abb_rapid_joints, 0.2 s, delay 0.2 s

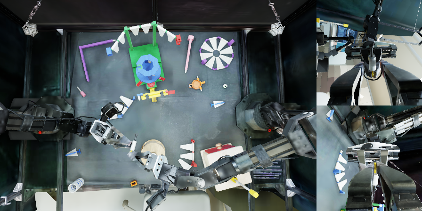R joints 27 9 9 -83 40 27, -124 78 272, 23 92 -33, 40 22 89, 2. L joints -10 2 65 4 -85 -109, -90 86 254, -23 -92 32, 38 22 90, 25. Camera -20 6 857, 9 -2 -100, -1 -100 2
T_ROB_R: MoveAbsJ [26.6,9.3,9.2,-82.9,39.6,26.6], vmax, fine, tool0;
T_ROB_R: g_MoveTo 1.9;
T_ROB_L: MoveAbsJ [-9.7,1.9,65.1,3.7,-85.4,-109.0], vmax, fine, tool0;
T_ROB_L: g_MoveTo 25.4;

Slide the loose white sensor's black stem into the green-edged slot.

T_ROB_R: g_MoveTo 0.0;
T_ROB_L: MoveAbsJ [-10.1,2.4,63.3,3.8,-84.7,-109.6], vmax, fine, tool0;
T_ROB_L: g_MoveTo 26.5;
